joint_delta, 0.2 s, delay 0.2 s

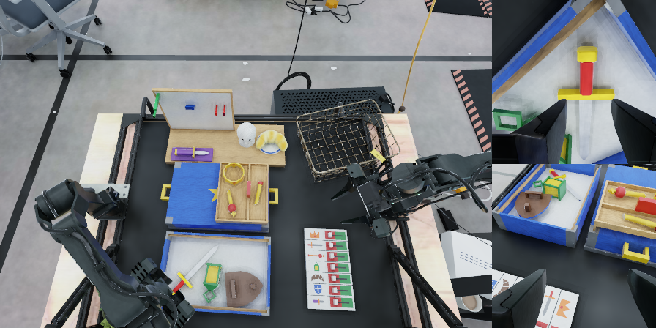R joints 15 34 39 -40 0 -1, -57 -230 208, -20 80 -56, 97 25 1, 60. L joints -51 109 82 -65 -14 81, -242 215 81, 17 -17 -97, 69 73 0, 33. Camera -248 13 910, 42 0 -91, 0 -100 0

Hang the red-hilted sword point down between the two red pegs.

R500500500500500500501 L506528437593500506494
